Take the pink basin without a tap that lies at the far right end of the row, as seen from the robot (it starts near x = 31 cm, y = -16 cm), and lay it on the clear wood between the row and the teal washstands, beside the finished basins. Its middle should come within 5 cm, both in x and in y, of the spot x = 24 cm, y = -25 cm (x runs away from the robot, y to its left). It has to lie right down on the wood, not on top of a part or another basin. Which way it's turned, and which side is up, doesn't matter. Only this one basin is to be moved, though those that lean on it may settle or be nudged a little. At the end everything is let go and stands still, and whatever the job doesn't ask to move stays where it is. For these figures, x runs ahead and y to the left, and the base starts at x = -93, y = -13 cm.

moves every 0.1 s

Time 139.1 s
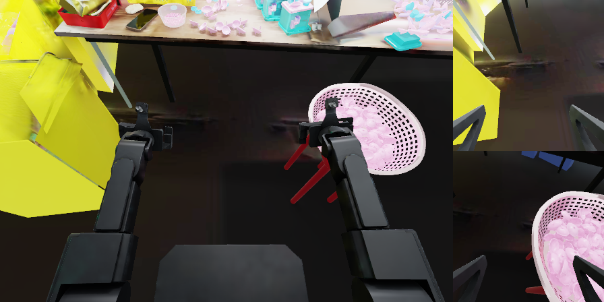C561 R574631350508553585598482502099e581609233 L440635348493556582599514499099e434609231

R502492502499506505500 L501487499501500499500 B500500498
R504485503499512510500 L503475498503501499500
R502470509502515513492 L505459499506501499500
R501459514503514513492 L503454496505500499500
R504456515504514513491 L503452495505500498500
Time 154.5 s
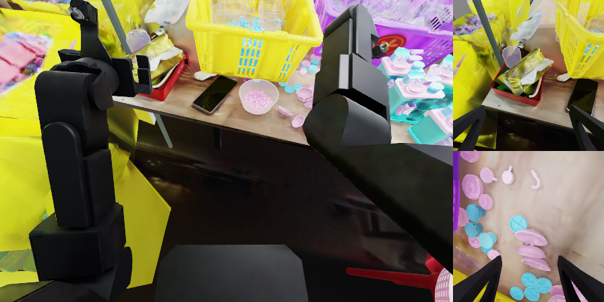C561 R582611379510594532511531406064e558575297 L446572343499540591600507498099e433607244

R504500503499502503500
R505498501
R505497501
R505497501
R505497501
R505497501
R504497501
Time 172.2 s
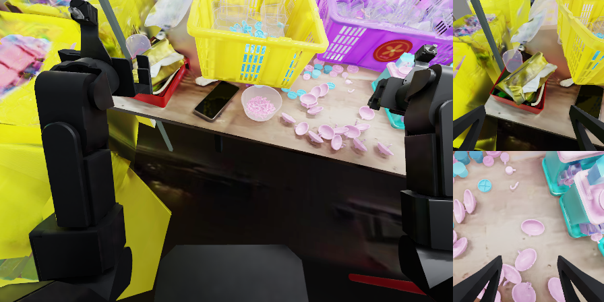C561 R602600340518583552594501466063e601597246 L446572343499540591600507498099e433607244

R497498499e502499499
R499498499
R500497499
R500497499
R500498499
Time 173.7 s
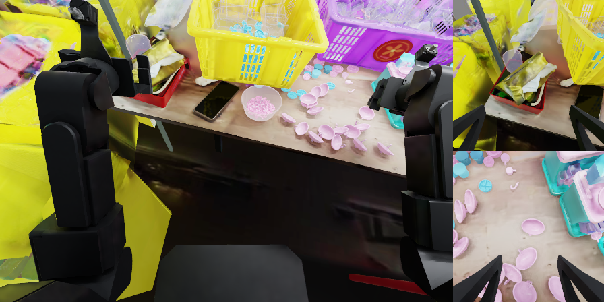C561 R601599339518583552594500466063e602597246 L446572343499540591600507498099e433607244

hold
hold
hold
hold
hold
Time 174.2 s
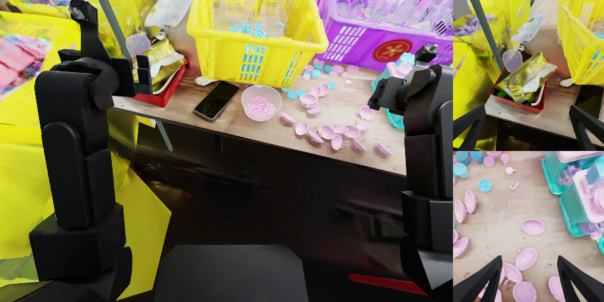C561 R601599339518583552594500466063e602597246 L446572343499540591600507498099e433607244

done
